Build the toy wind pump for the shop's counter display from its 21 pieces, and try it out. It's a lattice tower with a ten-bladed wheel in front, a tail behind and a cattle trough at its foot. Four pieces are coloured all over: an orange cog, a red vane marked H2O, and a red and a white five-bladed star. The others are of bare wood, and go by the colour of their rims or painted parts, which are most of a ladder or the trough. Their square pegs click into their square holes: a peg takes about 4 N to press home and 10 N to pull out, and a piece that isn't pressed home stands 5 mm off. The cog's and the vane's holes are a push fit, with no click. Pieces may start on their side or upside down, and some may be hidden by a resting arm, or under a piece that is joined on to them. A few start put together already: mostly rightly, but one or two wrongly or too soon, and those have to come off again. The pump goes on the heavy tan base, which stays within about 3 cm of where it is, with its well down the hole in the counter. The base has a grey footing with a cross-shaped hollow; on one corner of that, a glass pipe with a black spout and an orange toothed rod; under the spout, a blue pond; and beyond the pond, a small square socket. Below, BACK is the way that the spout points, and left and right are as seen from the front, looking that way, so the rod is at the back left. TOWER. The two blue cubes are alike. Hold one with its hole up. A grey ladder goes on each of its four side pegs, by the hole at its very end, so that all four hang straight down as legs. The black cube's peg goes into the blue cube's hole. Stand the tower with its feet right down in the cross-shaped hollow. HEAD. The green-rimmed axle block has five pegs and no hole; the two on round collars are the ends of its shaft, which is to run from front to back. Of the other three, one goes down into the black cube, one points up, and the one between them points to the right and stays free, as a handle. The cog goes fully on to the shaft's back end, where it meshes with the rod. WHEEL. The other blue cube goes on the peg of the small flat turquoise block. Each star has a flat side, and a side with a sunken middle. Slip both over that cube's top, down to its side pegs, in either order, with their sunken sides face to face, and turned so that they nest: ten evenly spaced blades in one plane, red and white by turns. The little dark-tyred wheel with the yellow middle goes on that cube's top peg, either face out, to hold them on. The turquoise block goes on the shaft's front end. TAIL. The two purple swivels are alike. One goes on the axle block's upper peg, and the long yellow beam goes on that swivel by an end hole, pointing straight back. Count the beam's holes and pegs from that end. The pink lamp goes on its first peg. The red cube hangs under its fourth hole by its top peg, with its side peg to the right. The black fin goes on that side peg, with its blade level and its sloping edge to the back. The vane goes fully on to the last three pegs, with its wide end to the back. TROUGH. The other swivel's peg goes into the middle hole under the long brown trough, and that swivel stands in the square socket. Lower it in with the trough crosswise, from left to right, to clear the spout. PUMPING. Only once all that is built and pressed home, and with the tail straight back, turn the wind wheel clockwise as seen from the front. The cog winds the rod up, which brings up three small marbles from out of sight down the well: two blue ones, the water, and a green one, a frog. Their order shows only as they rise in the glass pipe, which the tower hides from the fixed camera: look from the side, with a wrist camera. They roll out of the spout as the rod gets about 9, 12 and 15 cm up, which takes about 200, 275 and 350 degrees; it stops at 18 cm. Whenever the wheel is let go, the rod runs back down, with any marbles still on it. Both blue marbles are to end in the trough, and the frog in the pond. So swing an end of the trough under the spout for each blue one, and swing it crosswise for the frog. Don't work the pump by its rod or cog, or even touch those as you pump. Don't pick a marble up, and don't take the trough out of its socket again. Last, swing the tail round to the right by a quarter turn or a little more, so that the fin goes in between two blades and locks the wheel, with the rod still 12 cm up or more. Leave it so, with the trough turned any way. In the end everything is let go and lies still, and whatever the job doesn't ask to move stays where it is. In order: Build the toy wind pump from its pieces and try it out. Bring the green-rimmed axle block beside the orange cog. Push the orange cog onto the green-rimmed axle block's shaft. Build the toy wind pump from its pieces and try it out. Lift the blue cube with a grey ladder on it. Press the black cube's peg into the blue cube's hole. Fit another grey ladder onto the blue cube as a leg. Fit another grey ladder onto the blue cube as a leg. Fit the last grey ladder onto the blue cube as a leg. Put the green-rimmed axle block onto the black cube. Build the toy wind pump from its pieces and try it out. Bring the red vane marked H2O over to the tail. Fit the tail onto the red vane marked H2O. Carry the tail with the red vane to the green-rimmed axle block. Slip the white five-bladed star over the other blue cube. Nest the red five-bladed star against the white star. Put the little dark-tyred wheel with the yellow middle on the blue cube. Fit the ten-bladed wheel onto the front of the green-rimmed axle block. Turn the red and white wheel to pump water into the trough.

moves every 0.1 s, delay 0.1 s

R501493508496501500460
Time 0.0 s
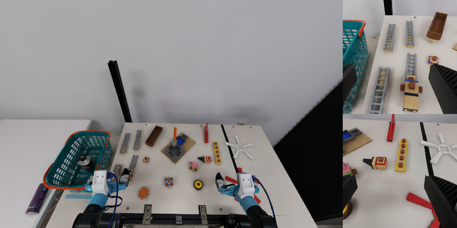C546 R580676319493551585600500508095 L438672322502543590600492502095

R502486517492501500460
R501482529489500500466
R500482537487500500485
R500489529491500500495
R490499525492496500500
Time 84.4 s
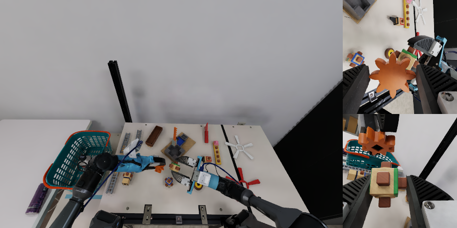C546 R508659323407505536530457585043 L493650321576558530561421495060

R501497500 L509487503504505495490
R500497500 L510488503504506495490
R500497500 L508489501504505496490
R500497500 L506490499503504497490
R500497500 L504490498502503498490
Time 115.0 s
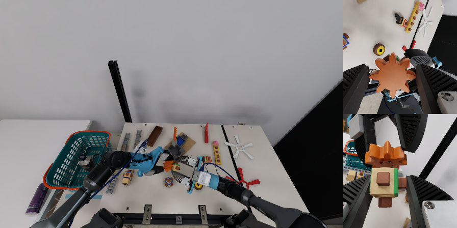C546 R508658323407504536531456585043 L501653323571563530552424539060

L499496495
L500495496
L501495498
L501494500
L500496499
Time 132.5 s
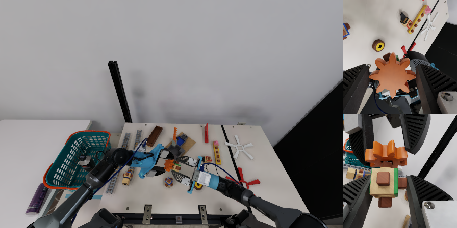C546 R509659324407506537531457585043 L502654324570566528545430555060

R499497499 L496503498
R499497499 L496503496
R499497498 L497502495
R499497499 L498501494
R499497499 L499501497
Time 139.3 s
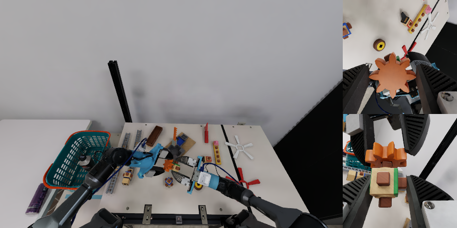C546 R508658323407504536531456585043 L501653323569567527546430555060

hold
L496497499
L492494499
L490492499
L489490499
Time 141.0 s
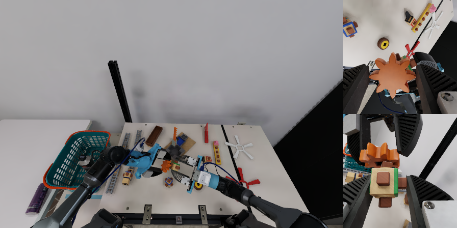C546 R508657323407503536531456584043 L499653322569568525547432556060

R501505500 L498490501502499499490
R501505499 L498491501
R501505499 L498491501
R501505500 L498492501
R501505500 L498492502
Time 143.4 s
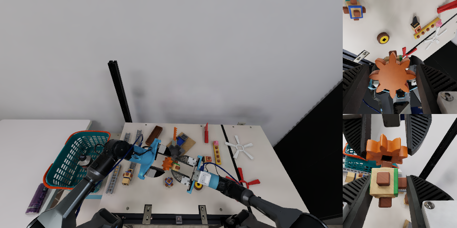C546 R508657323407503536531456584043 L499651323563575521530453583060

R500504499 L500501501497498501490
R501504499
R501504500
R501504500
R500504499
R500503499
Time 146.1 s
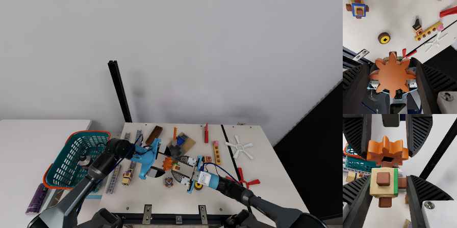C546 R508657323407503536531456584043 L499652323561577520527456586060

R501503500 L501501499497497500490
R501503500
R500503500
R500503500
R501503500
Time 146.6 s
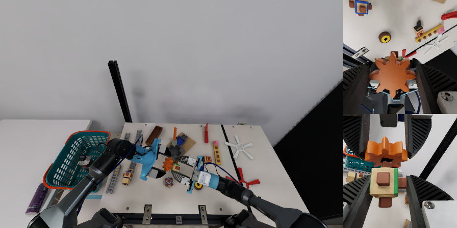C546 R508657323407503536531456584043 L500652323560577519525458587060

R501503500
R501503500
R500503500
R500503500
R501503500
R501503500
R501503500
R500503500
R501503500
R501503500
R500503500
R500503500
R500503500
R500503500
R500503500
R500503500
R500503499
R500502500
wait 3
L501502500
L501503500501501499490
L502504500
L502504501
L503504501
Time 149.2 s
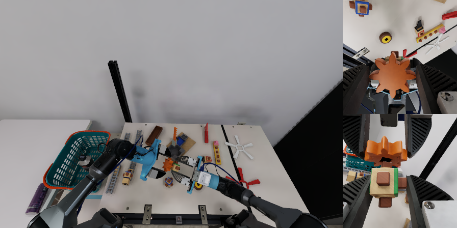C546 R508658323407504536531456585043 L500653322560577519526458587060

L504504501
L504504500
L503505501
L503505501
L503506501
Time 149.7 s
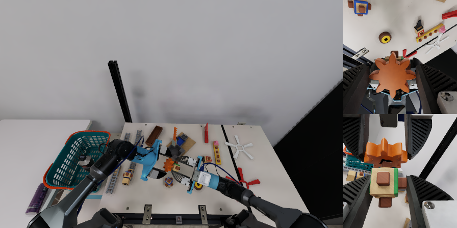C546 R508658323407504536531456585043 L500653322561577520526458587060

L503506501
L503506501
L503505501
L502504500
L502504500
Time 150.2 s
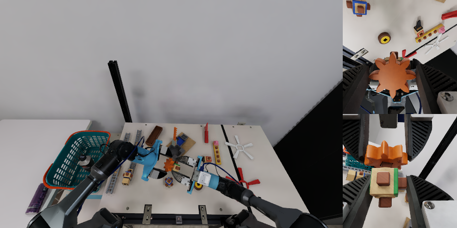C546 R508658323407504536531456585043 L501654323561577520525457587060

L502504500
L502504500
L502504500
L502504500
L502504499
L501502499
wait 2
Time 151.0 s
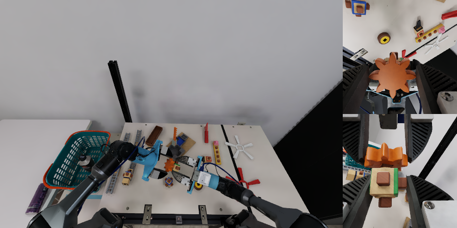C546 R508658323407505536531456585043 L501655323561577520525457587060

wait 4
R500500500 L501501500
L502500500498500499490
R499497499501499501490 L503501500497501498490
R499494498501498502490 L504503500496501498490
R498491497502498503490 L505504498496501498490
R497489496502497503490 L505505497496501499490
R496488495502497504490 L504505497496501500490
R496486495502497504490 L504506497497501501490
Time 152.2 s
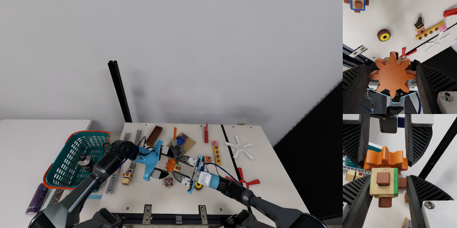C546 R509658323407504536531456584043 L503655323563575517525459588060

R496483495503497505490 L504506497497501501490
R495481494503497506490 L504507496496501500490
R495481494503497506490 L504506496496501500490
R495481494503497506490 L504506497497501500490
R495481494503496506490 L504506496497501500490
R495481494503496506490 L504506496496501500490
R497488496502498504490 L502505498497500501490
R498493498501498502490 L501503499498500501490
R498494498 L501503499
R498497499500499501490 L500502500499500501490
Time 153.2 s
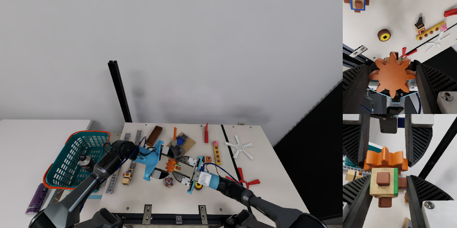C546 R509658323407504536531456584043 L503656323563576517525459588060

R499500500500500500490 L499500500
R499502500499500499490 L498499501500499501490
R500505501499501498490 L498499501
R500506502 L498498501
R501508502498501498490 L497498502501499500490
R502510503498501497490 L497497503
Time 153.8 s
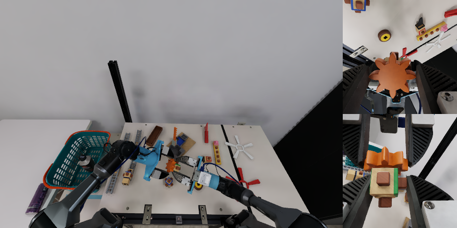C546 R509658323407504536531456584043 L503656323563576517525460588060

R501510503497501497490 L497497502
R501509502498501497490 L497497502
R501509502498501497490 L497497502
R501510502498501497490 L497497502
R501510502498501497490 L497497502
R501510502498501497490 L497497502
R501510502498501497490 L498497501
R501510502498501497490 L498497501
R501509502498501497490 L498497501
R501509502498501497490 L498497501
R501508501498501497490 L498497501
R501508501498501497490 L498497501
R501508502498501498490 L498497501
R501507502 L499497501
R501507502 L499497501
R501507502 L500497501
R501507502 L500497501
R501507502 L500497501
R501506501 L500497501
R502506501 L500497501
R502506501 L500497501
R502506501 L500497501
R502506501 L500497501
R502506501 L500497501
R501506501 L500497501
R500499501500501500490 L502500500
R499491500501500502490 L503502498499501500490
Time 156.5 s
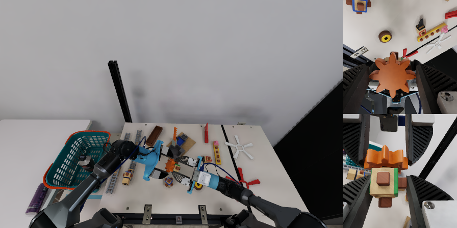C546 R509659323407505536531457585043 L502656323562576517525460588060

R499488499502499503490 L504503497
R498486498503499504490 L505504497
R498483497503498505490 L506504497497502499490
R497480496504498506490 L506505497496504499490
R496477495504497507490 L507507496496503498490
R496474494505497507490 L508508494497501497490
R496472493506496508490 L508509493497500499490
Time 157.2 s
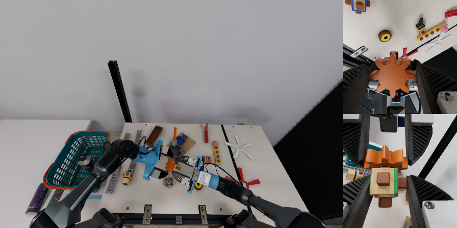C546 R509659324407505537531457585043 L502656323563576517525460588060

R495469492506496509490 L508510492497499501490
R495469492506496509490 L508509493497500503490
R495470492506496508490 L508508493496501504490
R495469492506496509490 L508508493495503502490
R495470493506496509490 L508508494494505501490
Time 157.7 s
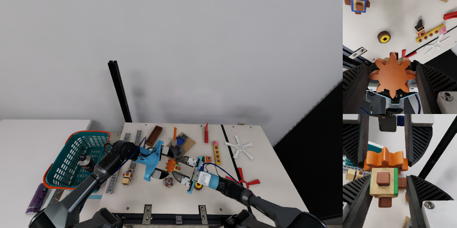C546 R509659324407504537531457585043 L503656323561577519524460589060

R495470493506496508490 L507508494494505499490
R495470493506496508490 L507509494495505497490
R495471492506496508490 L506509493496503497490
R495471492505496508490 L506510493497501497490
R497478494504497506490 L505508494498500499490
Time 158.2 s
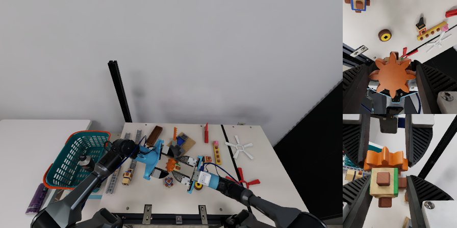C546 R509659324407504537531456584043 L503656324563576516525460588060

R498484496503498504490 L504506496499500501490
R498486497503498504490 L503505496
R499489498502499503490 L502504496499501502490
R499492498501499502490 L502502497
R499495499 L501502498500501501490
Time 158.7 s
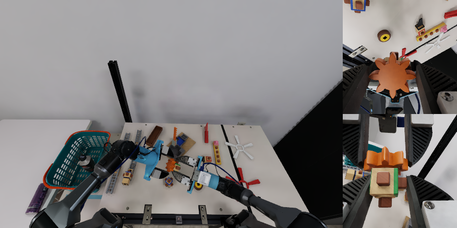C546 R509659324407505537531457584043 L503656323563576517524460588060

R500497500500500501490 L500501498
R500499500500500500490 L500500499501501501490
R501502501500500499490 L499500499
R502504502499501498490 L499499499
R501504501
R501503501
R501503501
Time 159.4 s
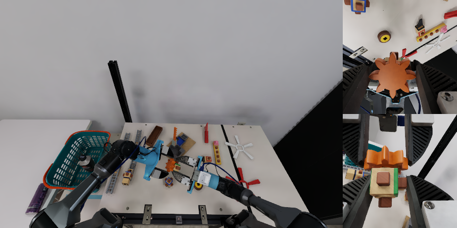C546 R509659324407505537531457585043 L503656324562576518524460588060

R501502501
R501502501
R501502501
R501502501
R501502501
R501502501
R501502501
R501502501
R501502501
R501502501
R501502501
R501502501
R501502501
hold
R499491498502499503490 L501504500
R497481495504497506490 L502508501498500500490
R496479494504497506490 L503508500497501500490
R496476493505496507490 L504509499497501499490
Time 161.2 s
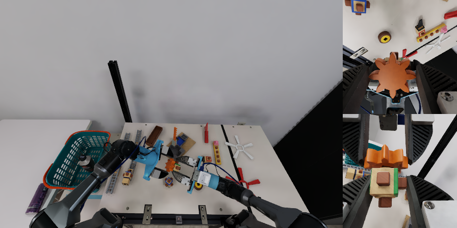C546 R509659324407506537531457585043 L502656324562576518525459588060

R495473492505496508490 L505510499495503499490
R494470491506495509490 L506512498494504499490
R494468490506494510490 L506514497494502498490
R494464490507494511490 L507515496495500498490
R493461488508493512490 L507516494495499500490
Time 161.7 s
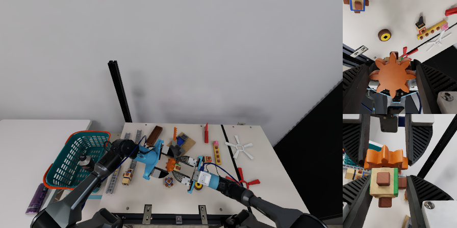C546 R509659324407505537532457584043 L503656324564575515526460588060

R492458487508493513490 L507516494496498501490
R492458487508493513490 L506515494495499503490
R492458487508493513490 L507515494494500504490
R492458487508493513490 L507514494493503503490
R492458487508493513490 L507514495493505502490
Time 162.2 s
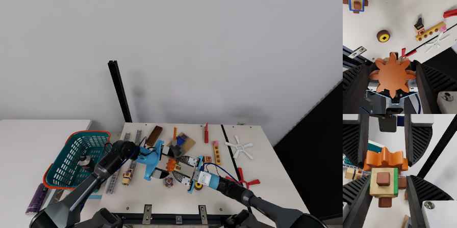C546 R509659324407505537532456584043 L503656324563576518524459588060

R492458488508493513490 L506514495493505500490
R492458487508493513490 L506514495493504498490
R492458487508493513490 L505515495494501498490
R493459487508493513490 L505516494494499498490
R494467490506494510490 L504514496496499500490
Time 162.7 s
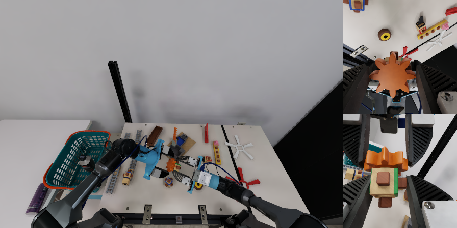C546 R509659324407505538532457584043 L503656324564575516526460588060

R494474492505495508490 L502511498497499502490
R495476493505496508490 L502510498497500502490
R495480495504497506490 L501509499498500502490
R496483496503497505490 L500508500
R497486496503497505490 L499507501499499502490
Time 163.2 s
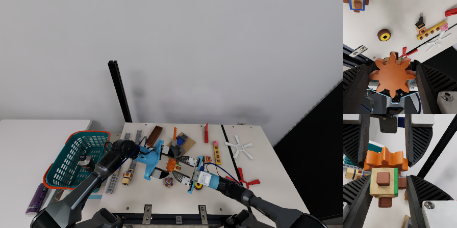C546 R509659324407505537531456584043 L503656324564575516525460588060

R497488497502498504490 L499506501
R497491497502498503490 L498505502
R497492498502498503490 L498505502500499501490
R498494498501499502490 L497504503
R498496499 L497504503
R498496499 L497504503
R498495499 L498504502
R498495499 L498504502
R498496499 L498504502
R498496499 L498504502
R498495499 L498504502
R498495499 L498503502
R498496499 L498503502
R498496499 L498503502
R498495499 L498503502
R498495498 L498503502
R498495498 L498503502
R498495498 L498503501
R498495498 L499503501
R498495498 L499503501
R498495498 L499503501
R498495498 L499503501
R498495498 L499503501
R498495498 L499503501
R498495498 L499503501
R498495498 L499502501
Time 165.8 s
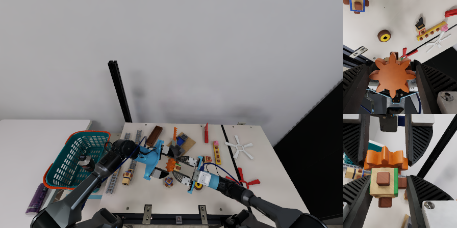C546 R509659324407506537531456584043 L503657324563576517525460588060

R498495498 L499502501
R499494498
R499494498
R499494498
R499494498 L500501501500500501518
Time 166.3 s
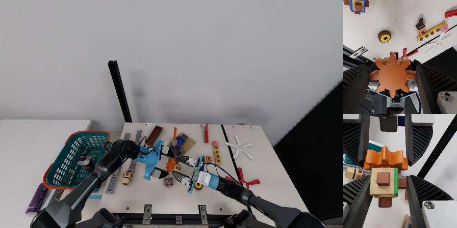C546 R509660324407506537531457584043 L503657324563576517525460588060

R499494498 L500501501500500501518
R499494498 L500501501500500501514
R499493499
R498492499
R498492499 L502499499
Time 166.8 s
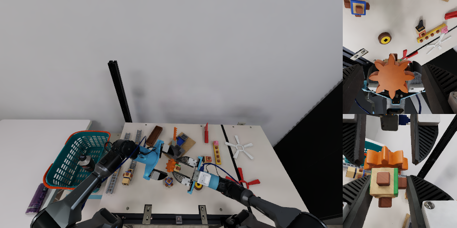C546 R509660324407506537531457585043 L502657324562577517526459588076

R498492499 L502499499
R498492499 L505493495
R498491499 L508486490
R498491498 L510477486501500499500
R498491498 L510471481
R499491499 L498467487507501498500
R499491499 L487466494513501498500
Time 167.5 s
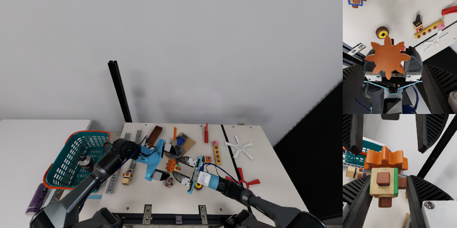C546 R509660324407506537531457585043 L504649321563575520523457587076

R498491498 L475472503518500500500
R498491498 L468477510520499501500
R498491498 L472484511517499502500
R498491499 L470492513515497503500
R498491499 L467498516514495505500
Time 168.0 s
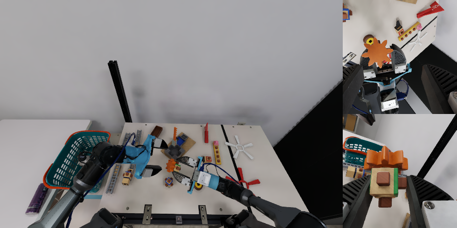C546 R509661324408506537531457585043 L493639325562568539521437575076

R498491498502499501490 L466499518513494505500
R495494500504499498490 L465502518512493506500
R493497501506498496490 L463505518511493507500
R490496502508498494490 L462507519510492508500
R491493501507498496490 L474505513508495506500
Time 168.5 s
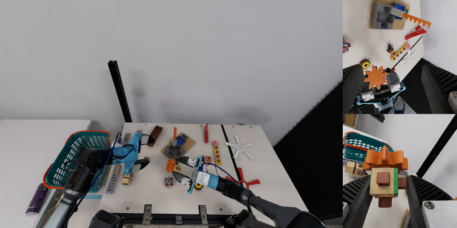C546 R509663325408511538530454584043 L478640333551565556519428567076

R489496503509497494490 L474506512506495505500
R487500504511497491490 L470508513505494506500
R486500504512497490490 L469508513505494506500
R485503506514497486490 L479506510504497504500
R484505508515497484490 L488503506503499502500
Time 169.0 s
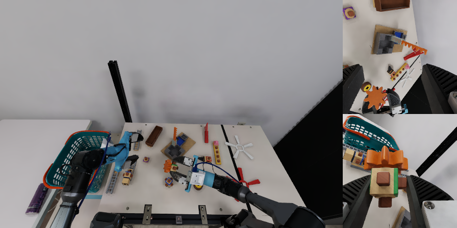C546 R505666327410521538520442579043 L465644339540565565519425564076

R484507510516497482490 L496500503
R484508510516496482490
R485507510517496481490 L503499500
R485506510517496481490 L503500500
R486506510517496481490 L503500499
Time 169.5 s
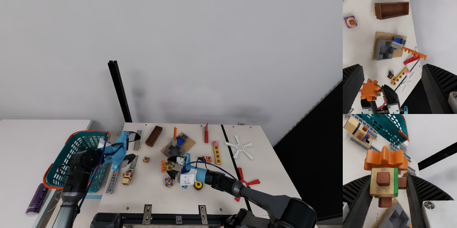C546 R500674331418541541496426567043 L463644339539565566519425563076

R487505511516495482490 L504500499
R488505511516495482490 L504499500
R489504511516496482490 L503499500
R489504511516495481490 L503499500
R490503512515496481490 L503499500
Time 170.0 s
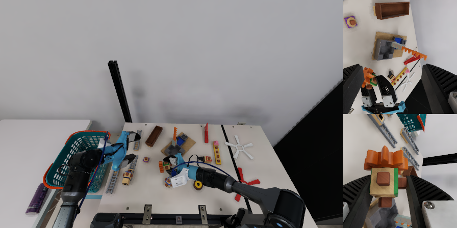C546 R497681335431556545468420551043 L463644339539565565519425563076

R491503511514496482490 L503499500
R492502511515495481490 L503499500
R493502510515495481490 L504499499
R493502510515495481490 L504499499
R494501509514494481490 L503499500
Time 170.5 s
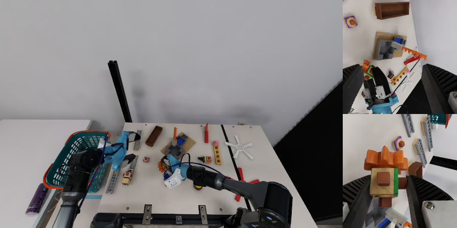C546 R496688338448568551442428538043 L463644339539565565519425563076

R495500509514494480490 L503499500
R496500508514494479490 L503499500
R496500507512495480490 L503499500
R497500507512495480490 L503499500
R498499506511495480490 L504499499
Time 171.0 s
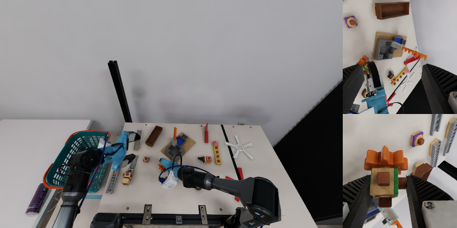C546 R496693340467575558418447522043 L463644339539565565519425563076

R499499504511495480490 L503499499
R499498503511495480490 L503499500
R500498502510495479490 L503499500
R499496502510495479490 L504499499
R498493503508496486490 L504499499
